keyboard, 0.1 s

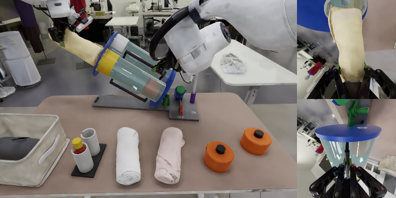R 26 319 711, -59 59 56, -36 43 -83, 15. L -358 193 748, -19 88 44, -34 36 -87, 70. Camera 568, -1 57 82, 100 2 0

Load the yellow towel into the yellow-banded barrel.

R> x15 L> d8 f4 s1 x40
